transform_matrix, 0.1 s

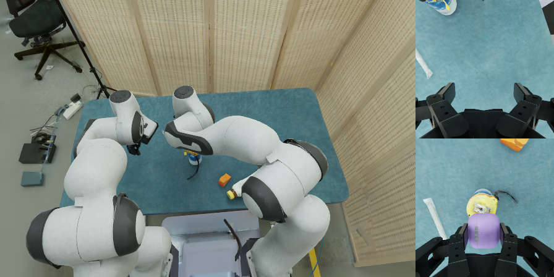R 457 78 210, 0 1 -100, -98 21 1, 43. L 426 276 232, -1 0 -100, -91 41 1, 82. Camera -110 2 1204, 50 -1 -87, -2 -100 -1
right matrix: -0.205 -0.979 -0.003 0.457 -0.979 0.205 0.009 0.078 -0.008 0.005 -1.000 0.210; gripper: 0.043
left matrix: -0.415 -0.910 -0.008 0.426 -0.910 0.415 -0.002 0.276 0.006 0.006 -1.000 0.232; gripper: 0.082

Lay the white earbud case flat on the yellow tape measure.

right matrix: -0.202 -0.979 -0.006 0.465 -0.979 0.202 -0.008 0.081 0.009 0.004 -1.000 0.207; gripper: 0.003
left matrix: -0.415 -0.910 -0.004 0.429 -0.910 0.415 -0.002 0.276 0.003 0.003 -1.000 0.234
